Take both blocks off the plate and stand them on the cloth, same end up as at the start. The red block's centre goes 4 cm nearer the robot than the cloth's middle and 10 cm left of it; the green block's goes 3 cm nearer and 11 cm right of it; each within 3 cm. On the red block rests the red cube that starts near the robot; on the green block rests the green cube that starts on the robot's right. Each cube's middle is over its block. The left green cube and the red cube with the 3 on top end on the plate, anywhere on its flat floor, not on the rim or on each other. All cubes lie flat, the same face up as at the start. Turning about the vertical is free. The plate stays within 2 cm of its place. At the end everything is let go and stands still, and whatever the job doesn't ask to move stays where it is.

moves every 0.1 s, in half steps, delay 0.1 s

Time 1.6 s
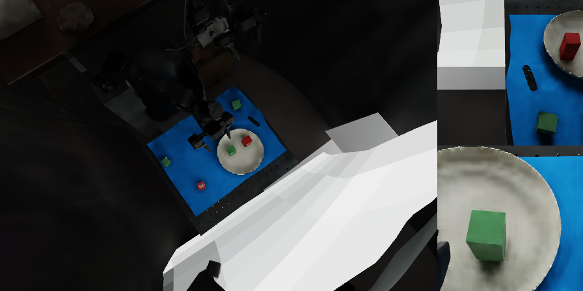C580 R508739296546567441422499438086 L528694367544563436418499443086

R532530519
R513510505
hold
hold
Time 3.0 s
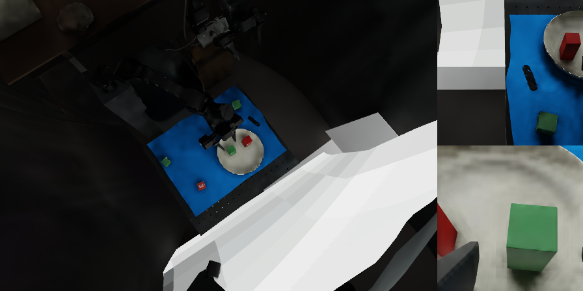C580 R514746295546566441421499439055 L528694367544563436418499443086

R505508493
R505506493
R503506494
R503506494
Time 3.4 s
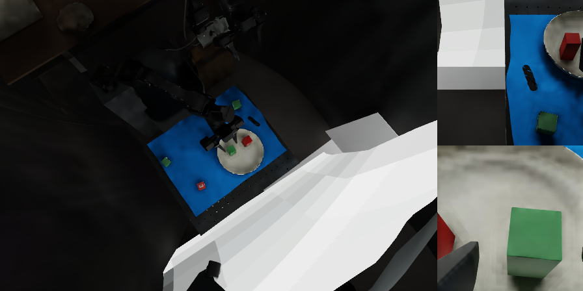C580 R515747293546566441421499439055 L528694367544563436418499443086

R506506495
R506506495
R504506496
R504506496
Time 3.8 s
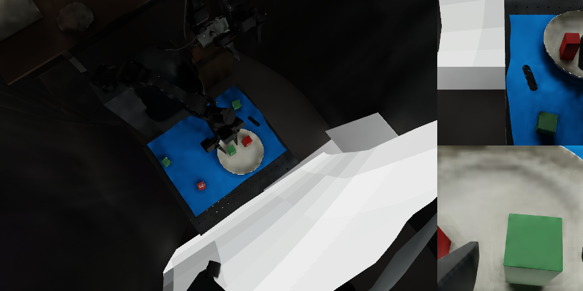C580 R515748292546566441421500439055 L528694367544563436418499443086

R504508496
R503506494
R504504496
R504506498
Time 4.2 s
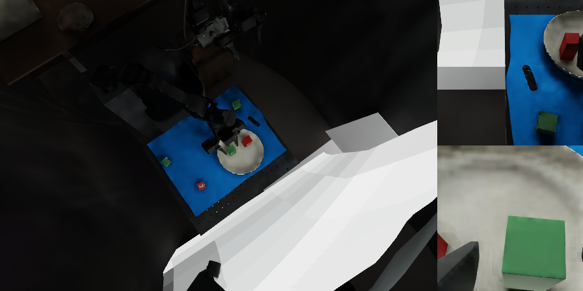C580 R516749291546566440421500439055 L528694367544563436418499443086

R502504498
hold
hold
hold
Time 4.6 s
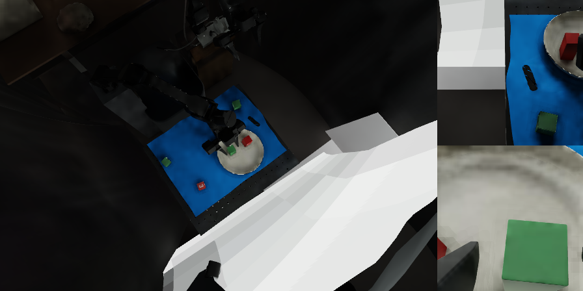C580 R516750291546566441421499439055 L528694367544563436418499443086

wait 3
R500500500500502500461
R500500500500502500461
R500500498500502500475
R500500500500500500492
